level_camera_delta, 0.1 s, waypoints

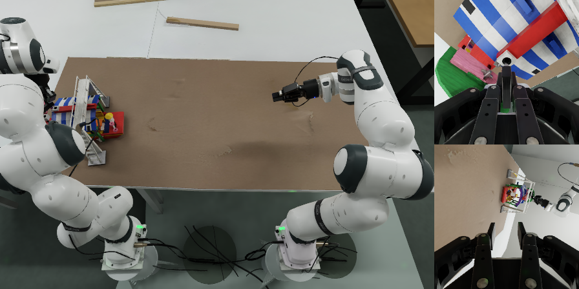R 252 847 657, -95 32 -5, -30 -93 -23, 36. L -678 886 645, -15 97 -20, 80 0 -60, 12. Camera 1126, 2 89 46, 100 -2 0

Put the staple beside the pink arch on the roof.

R500500500501499500499 L501506499500499500488
